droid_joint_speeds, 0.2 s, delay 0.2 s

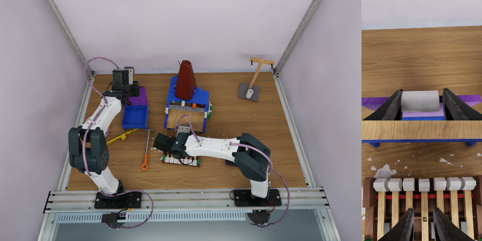R joints 67 110 80 -50 30 73, 231 21 84, 52 -7 -85, -14 -99 -1, 18. L joints -6 99 77 -17 -4 -3, 497 260 189, 77 -2 -64, -3 -100 0, 38. Camera -146 26 968, 50 0 -87, -1 -100 -1

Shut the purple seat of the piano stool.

[0.00, 0.00, 0.00, 0.00, 0.00, 0.00, 0.80, -0.02, -0.02, -0.03, 0.02, -0.01, 0.00, 0.58]
